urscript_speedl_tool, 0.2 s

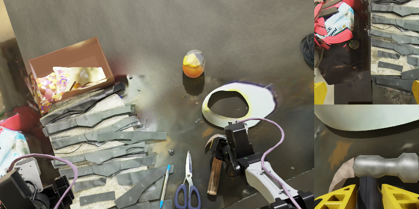R 208 1253 342, -19 87 47, 93 31 -21, 27. L -278 960 148, -19 88 44, 92 0 39, 94. Camera 1275, 0 93 36, 100 0 0

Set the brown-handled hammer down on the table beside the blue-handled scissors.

speedl(in_tool([-0.004, -0.001, -0.001, 0.01, -0.02, -0.01]), a=5) # right
rq_move(131) # right
speedl(in_tool([0.000, 0.000, 0.000, 0.00, 0.00, 0.00]), a=5) # left
rq_move(0) # left
